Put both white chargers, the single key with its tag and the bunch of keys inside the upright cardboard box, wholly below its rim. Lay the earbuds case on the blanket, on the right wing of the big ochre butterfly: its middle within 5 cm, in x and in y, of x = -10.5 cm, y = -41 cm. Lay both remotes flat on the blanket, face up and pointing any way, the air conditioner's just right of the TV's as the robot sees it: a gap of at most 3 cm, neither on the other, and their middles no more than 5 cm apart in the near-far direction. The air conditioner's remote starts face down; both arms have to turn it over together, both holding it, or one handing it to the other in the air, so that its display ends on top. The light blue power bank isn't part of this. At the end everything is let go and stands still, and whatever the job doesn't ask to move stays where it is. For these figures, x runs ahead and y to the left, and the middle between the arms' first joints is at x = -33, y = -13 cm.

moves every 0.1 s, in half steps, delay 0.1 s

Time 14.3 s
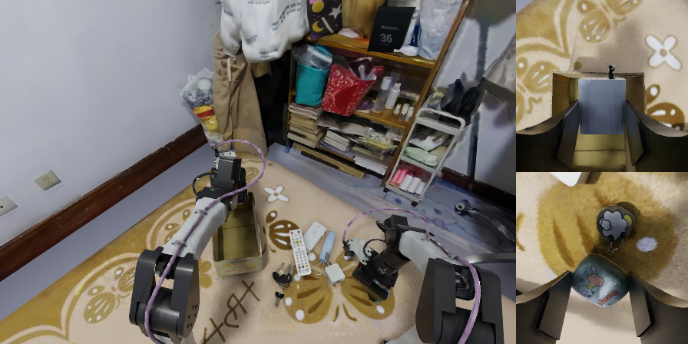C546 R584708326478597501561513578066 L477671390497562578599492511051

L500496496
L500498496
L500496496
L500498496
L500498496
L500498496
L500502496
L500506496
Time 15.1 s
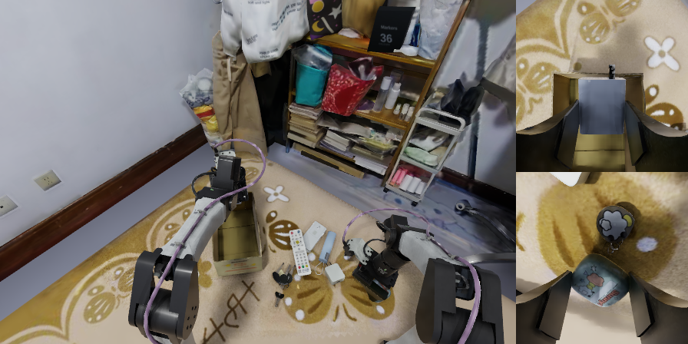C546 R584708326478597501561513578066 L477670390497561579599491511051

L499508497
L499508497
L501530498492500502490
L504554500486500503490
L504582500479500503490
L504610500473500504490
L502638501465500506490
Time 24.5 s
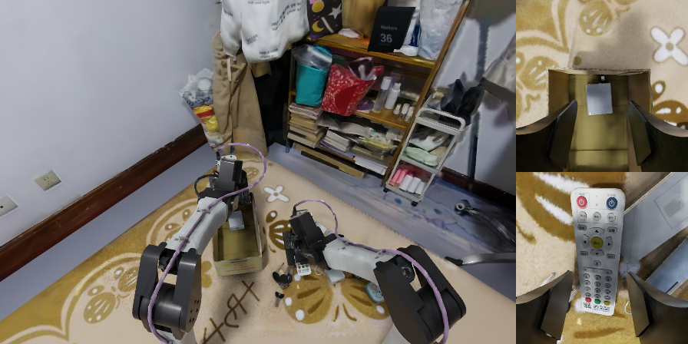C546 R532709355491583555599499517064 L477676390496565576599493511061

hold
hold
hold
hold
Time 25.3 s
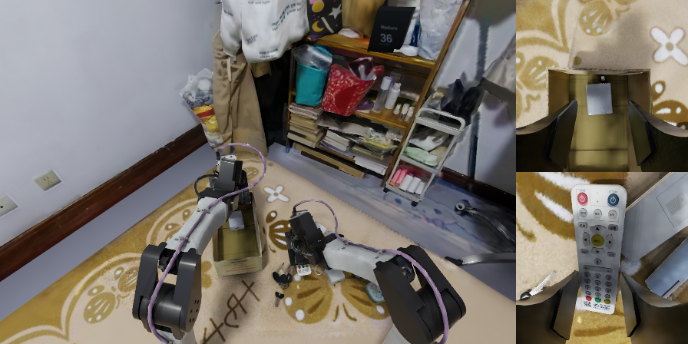C546 R532710355491584553599500517046 L477676390496565576599493511061

R502500501500500500460
R500500500502500501460
R500500500502500501460
R500482500506500502490
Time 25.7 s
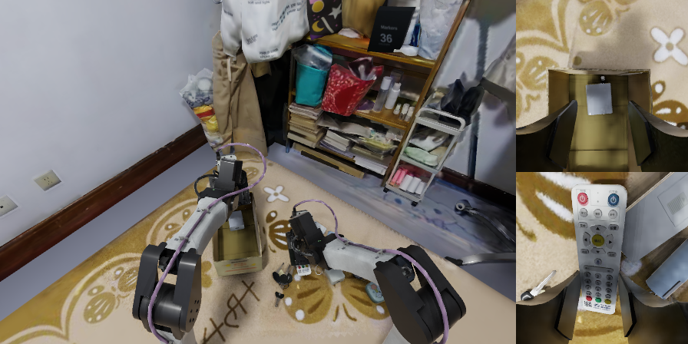C546 R532709355491584553599500517043 L477676390496565576599493511061

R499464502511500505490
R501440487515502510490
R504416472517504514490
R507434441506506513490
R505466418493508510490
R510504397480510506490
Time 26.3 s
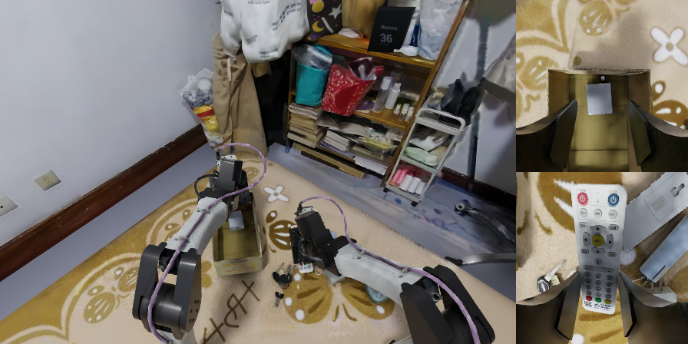C546 R532699352486579560598504517043 L477676390496565576599493511061

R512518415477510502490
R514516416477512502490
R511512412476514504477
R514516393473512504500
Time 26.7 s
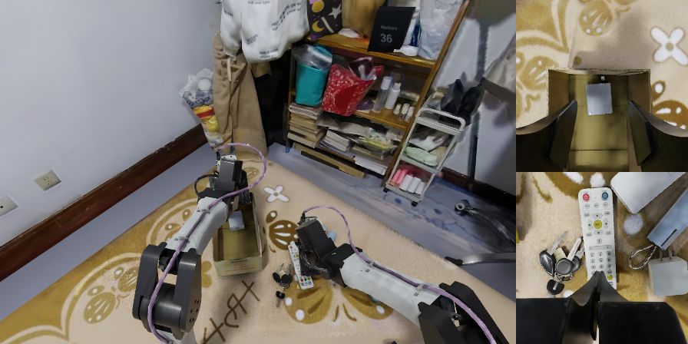C546 R532700341487584553599507513000 L477676390496565576599493511061

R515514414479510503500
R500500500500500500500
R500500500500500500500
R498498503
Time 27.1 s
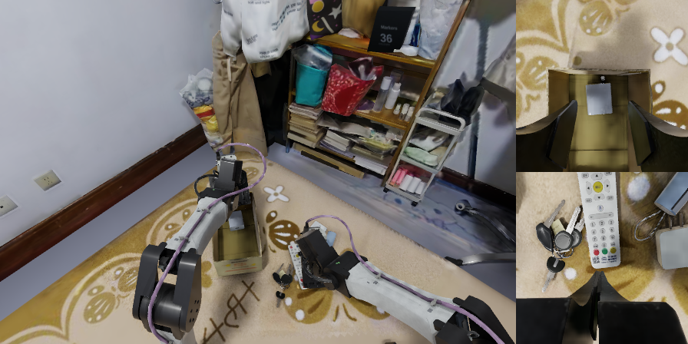C546 R533701332487587547599509511000 L477676390496565576599493511061

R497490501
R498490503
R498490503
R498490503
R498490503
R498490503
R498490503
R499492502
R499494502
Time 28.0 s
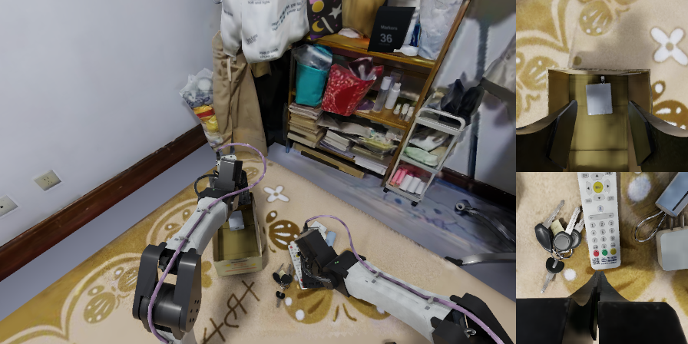C546 R533701332487587547599509511000 L477676390496565576599493511061

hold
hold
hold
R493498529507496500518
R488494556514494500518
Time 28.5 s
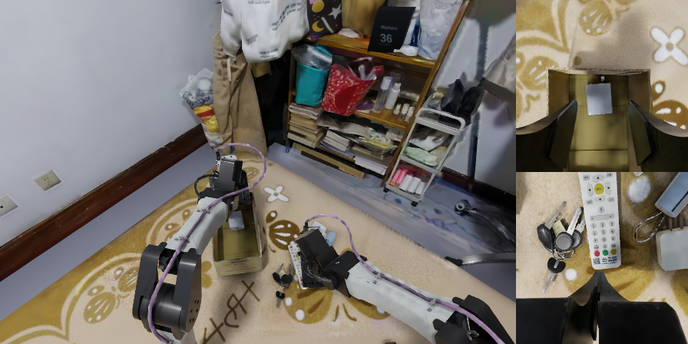C546 R533700333487587548599509511003 L477676390496565576599493511061

R480490582522490500540
R478492593524488499527
R480492587523488498517
R480492575520488499500
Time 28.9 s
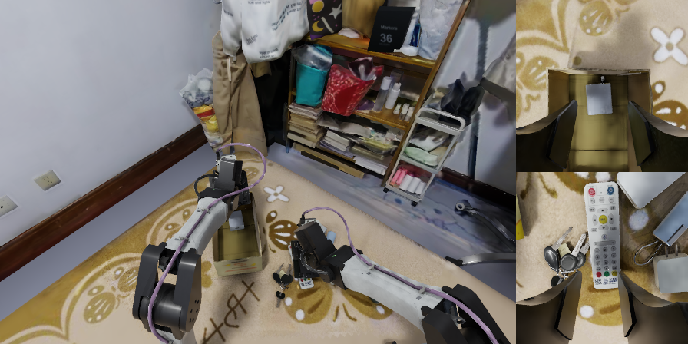C546 R531699342485583554599508515043 L477676390496565576599493511061

R485492557516492498500
R486494548514492500518
R489498543513494499518
R489500543510494499511
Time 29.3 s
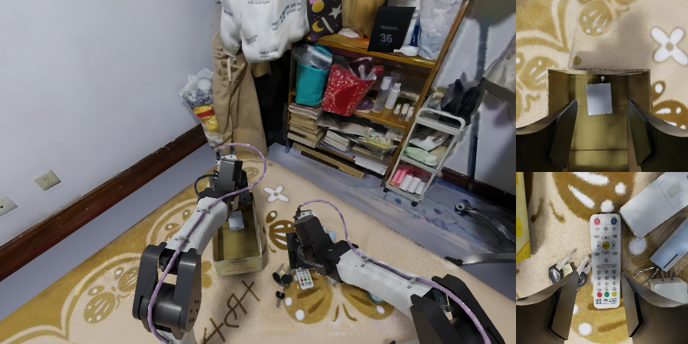C546 R529698349483579559598507519056 L477676390496565576599493511061

R490502541508494498500
R491500537508494498500
R492500535508496498500
R491502532508496498500
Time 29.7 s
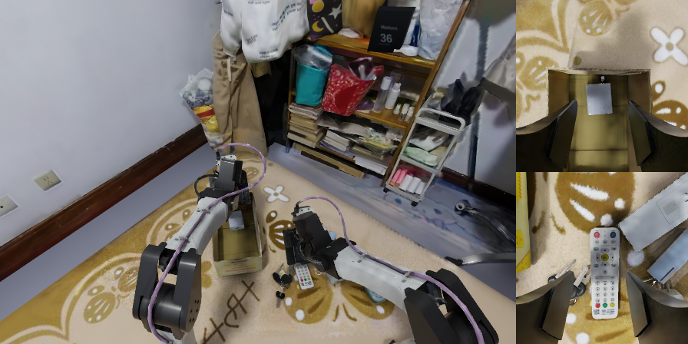C546 R528698353482577562598506521062 L477676390496565576599493511061

R492502535507496500500
R493504529507496500500
R495502523
R494504517
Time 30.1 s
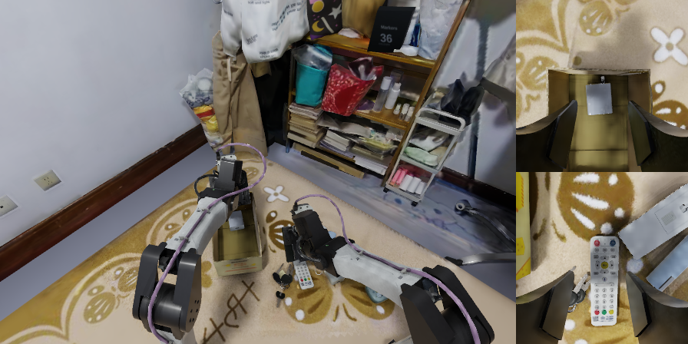C546 R528697355482575563597505522062 L477676390496565576599493511061

R496506514
R496506514
R497508512
R498506511
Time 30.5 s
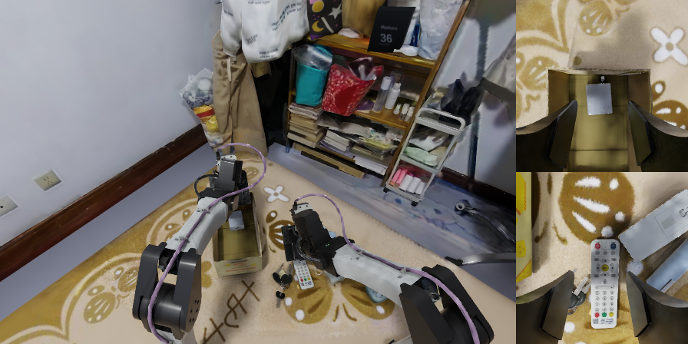C546 R528697356481575564597505523062 L477676390496565576599493511061

R497502508
R498498506
R498496503
hold
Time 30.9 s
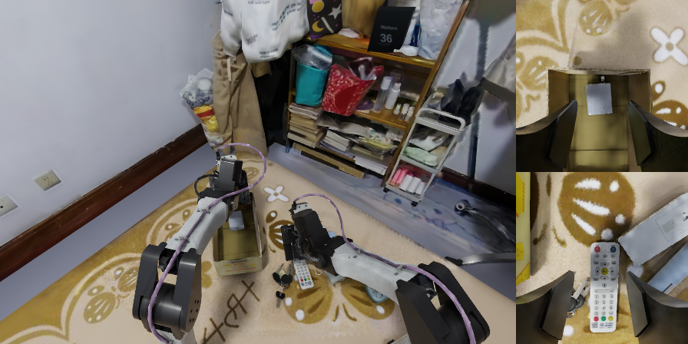C546 R527698357481574564597505523062 L477676390496565576599493511061

hold
hold
R504524498493502496500
R507542497487502494500
R507544497487502494500
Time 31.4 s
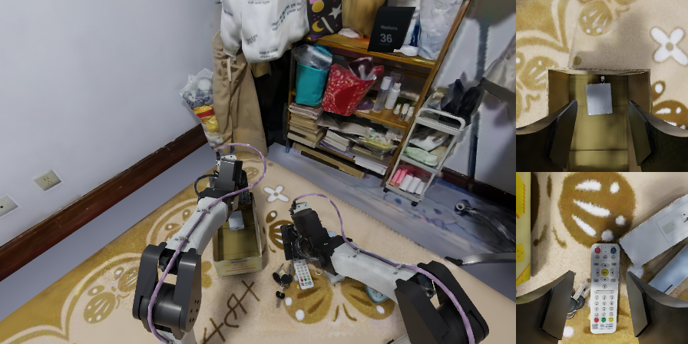C546 R527699357482575564597504523062 L477676390496565576599493511061

R507542493487502494500
R504534493490502493500
R503532492490502493500
R504524493493502496500
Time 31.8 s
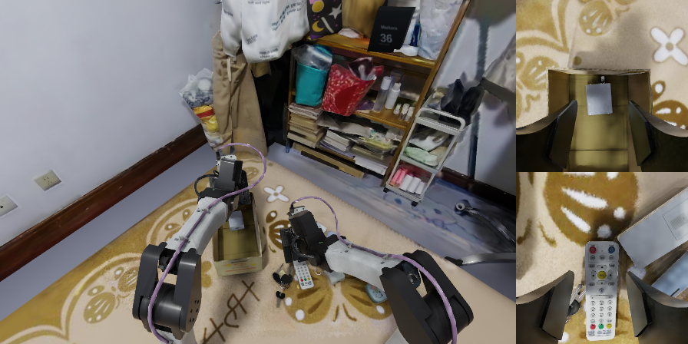C546 R528706357485580558597502522062 L477676390496565576599493511061

R504522491492502497500
R503518492492502497500
R504524491492502497500
R504526491491502496500
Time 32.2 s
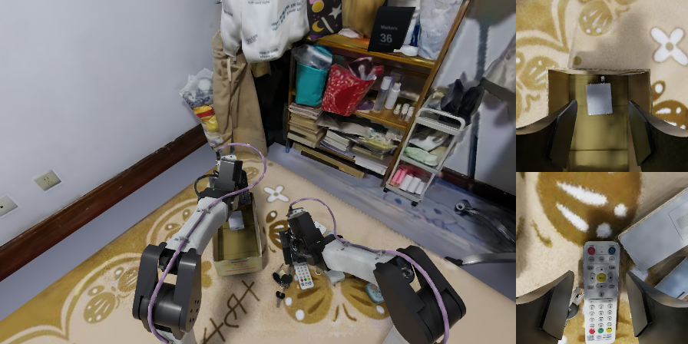C546 R528709357486581557597501522062 L477676390496565576599493511061

R505526489491502496500
R505522489492502497500
R504516491495502497500
R504510491
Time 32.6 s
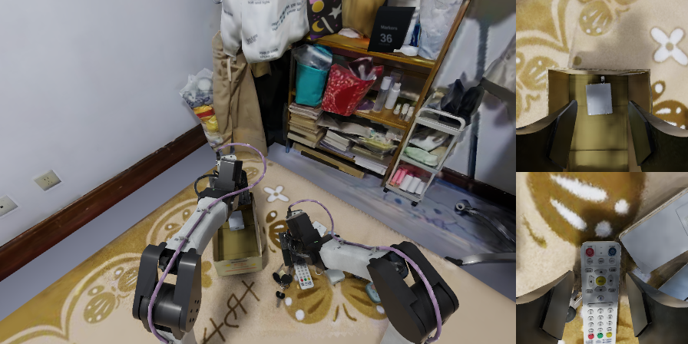C546 R528711356487583555597501522062 L477676390496565576599493511061

R504508491
R503508492
R503508492
R504508491
R503508492
R503506492
R504506493
R504506493
R504506493
R504506493
R506506494
R506506494
R506504494
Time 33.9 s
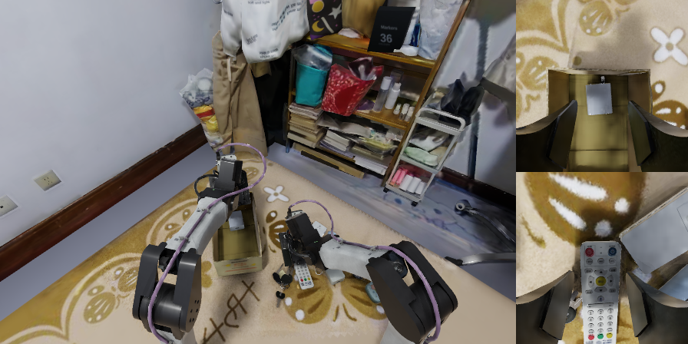C546 R528711356487583554598501522062 L477676390496565576599493511061

R506504494
R506504494
R506504494497500498460
R505504496498500499460
R503504495498500499460
R500504496498500499460
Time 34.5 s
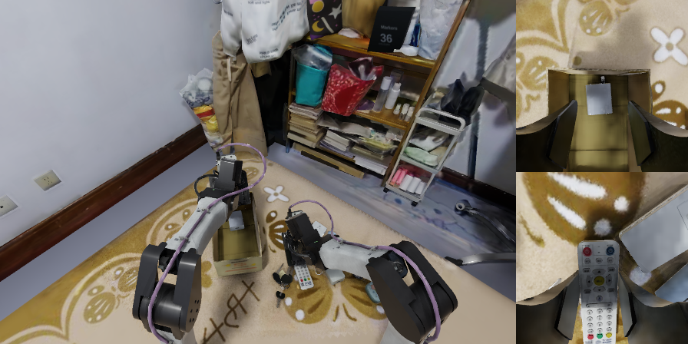C546 R529712356488583554598501522043 L477676390496565576599493511061

R502504497498500499460
R502502497498500499460
R502488497502500501490
R502470497507500504490
R503442492515502507490
R503412488521502511490
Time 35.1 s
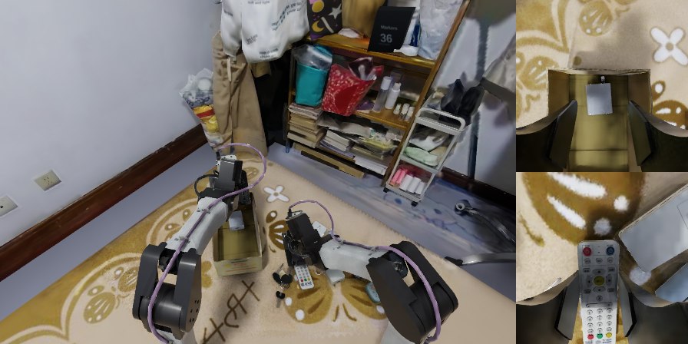C546 R529712355488584554598500522043 L477676390496565576599493511061

R506400473524508511490
R504402460523514508490
R507422445517516504490
R515454433512520500490
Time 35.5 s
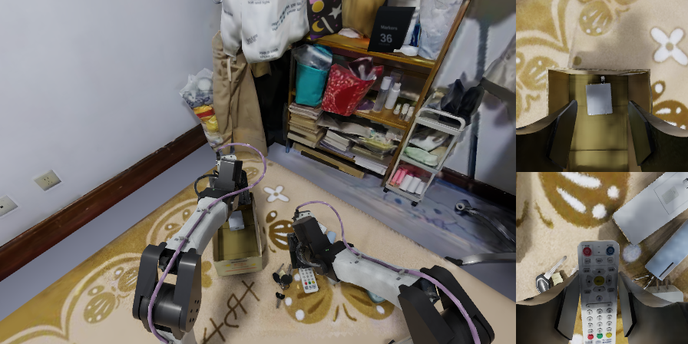C546 R531701349487579560598502519043 L477676390496565576599493511061

R523474427511524498490
R525486428511526498490
R525500435511526498490
R522508448511526498490
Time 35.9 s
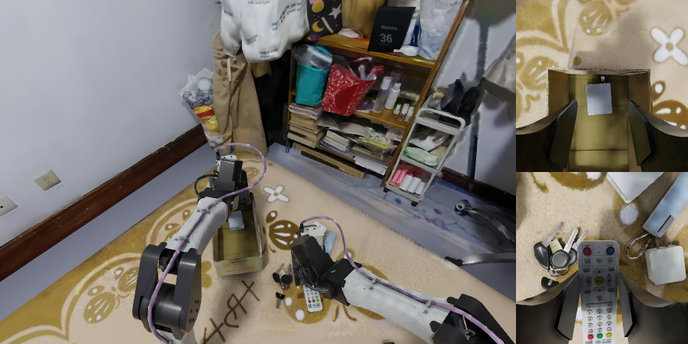C546 R534700334495578562599498510043 L477676390496565576599493511061

R521514456511524498490
R516516472508520495490
R511512486506516494490
R507508497506512494490
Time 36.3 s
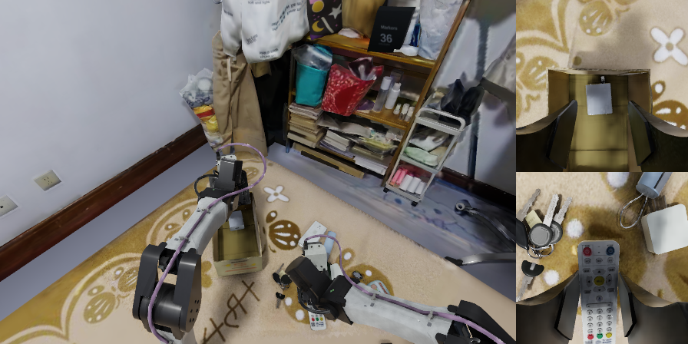C546 R537705327504579562600493503043 L477676390496565576599493511061

R506510499503510495490
R506510499502506494490
R503508502502504494490
R503510502500502493490
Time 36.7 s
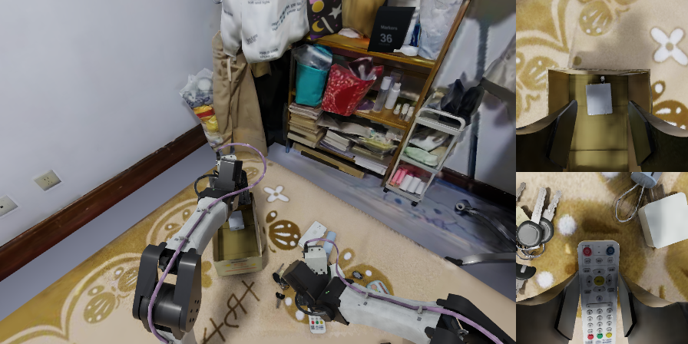C546 R538708326509579560599490499043 L477676390496565576599493511061

R501508503500502493490
R500506504500500493490
R498502506502500494490
R495496508
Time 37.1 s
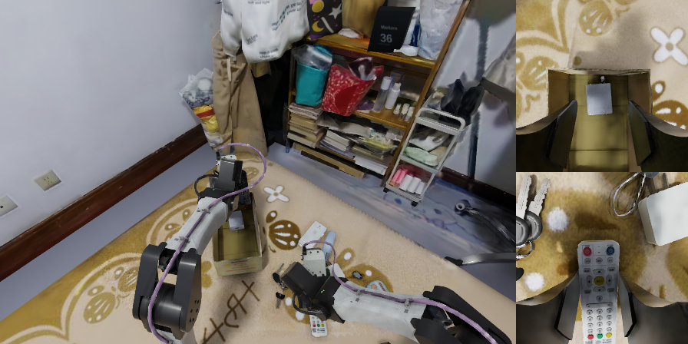C546 R539712325513581557599485499043 L477676390496565576599493511061

R493490510
R491488511507500500490
R491486511507500500490
R491488511507500500490
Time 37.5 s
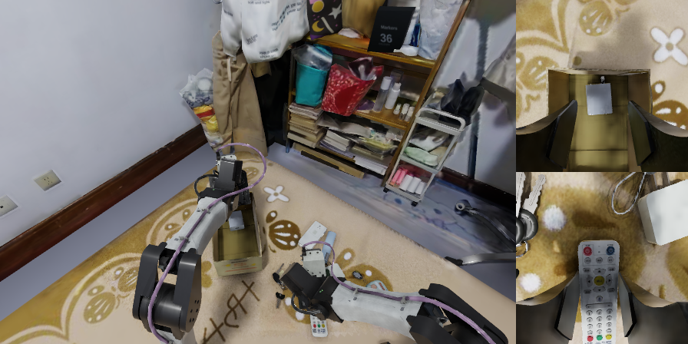C546 R540713324514581556599484499043 L477676390496565576599493511061

R491488511506500502490
R491488511
R492488512
R492488512
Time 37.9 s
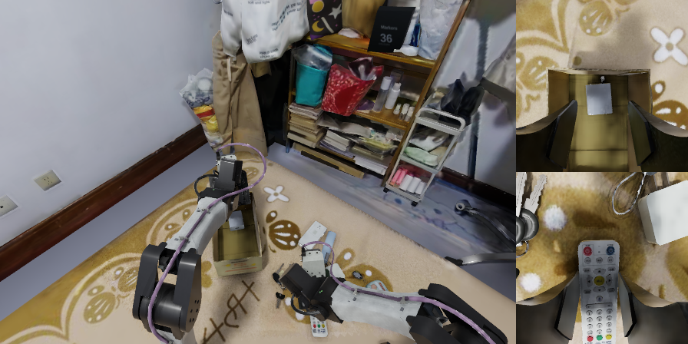C546 R540712325514581557599483499043 L477676390496565576599493511061

R492490509
R493492507
R495496504
hold
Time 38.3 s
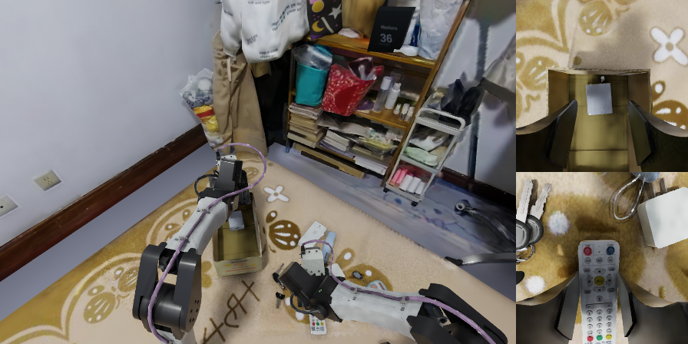C546 R539711326514580558599484499043 L477676390496565576599493511061

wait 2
R497498501500500500514
R497498501500500500514
R500500500500500500513
R502504497
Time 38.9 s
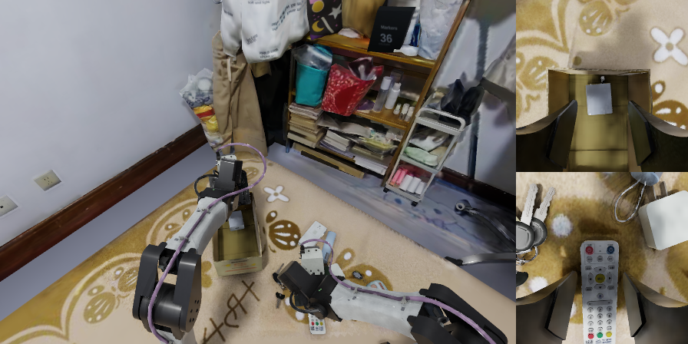C546 R538711326513580559599485499055 L477676390496565576599493511061

R503504495
R503504495
R505504496
R503488499504500505500 L525496487
R499472502510500511500 L550492478497504501500
R500452507517498518500 L569492456
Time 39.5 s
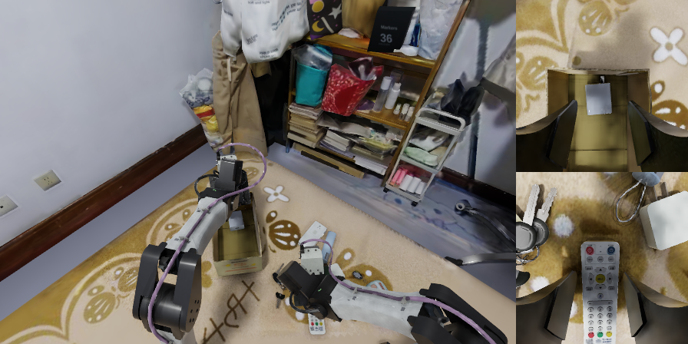C546 R538710326512579559599486499056 L478676389497565576599492510061

R502442511519496522500 L568492439496504502500
R508446510518494521500 L553494429495500504500
R527466520507484512500 L538492420496496507500
R544484531498474503500 L531498411496494507500
